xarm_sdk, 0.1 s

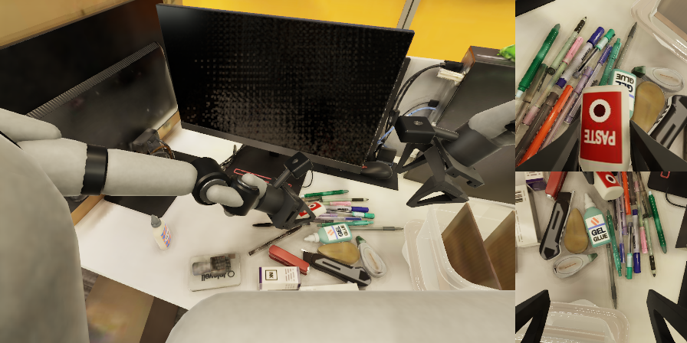R 363 -212 192, 5 43 -90, 99 -12 0, 78. L 387 -48 73, 13 -79 -60, -90 -35 27, 40. Base. Camera 61 60 538, 69 0 -72, 0 -100 0
right.set_servo_cartesian([363.0, -212.2, 191.7, 179.9, -25.5, 83.0])
right.set_gripper_position(740)
left.set_servo_cartesian([387.1, -47.6, 73.1, 155.4, -48.9, -49.5])
left.set_gripper_position(375)
base.move(0.0, 0.0, 0.0)

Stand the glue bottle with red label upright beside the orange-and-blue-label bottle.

right.set_servo_cartesian([363.2, -212.2, 191.8, 179.9, -25.5, 83.0])
right.set_gripper_position(741)
left.set_servo_cartesian([386.9, -46.9, 74.0, 154.9, -48.5, -49.2])
left.set_gripper_position(312)
